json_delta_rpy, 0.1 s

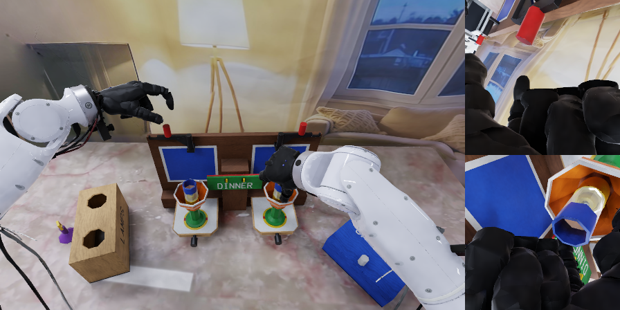R 495 -117 212, -1 0 -100, -90 -44 1, 48, tips -26 -120 183, -21 -182 187, -18 -134 104, -4 -136 98, 14 -135 95. L 570 167 378, -23 -94 -26, 97 -24 0, 38, tips 4 128 197, 6 179 186, 1 131 108, 14 131 99, 30 132 94. Camera 84 -9 723, 71 2 -70, 3 -100 0

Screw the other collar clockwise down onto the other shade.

{"right": {"position": {"x": -0.1, "y": 0.8, "z": 0.3}, "rotation": {"roll": 0.3, "pitch": 0.0, "yaw": 6.9}, "grip": 0.52}, "left": {"grip": 0.40}}
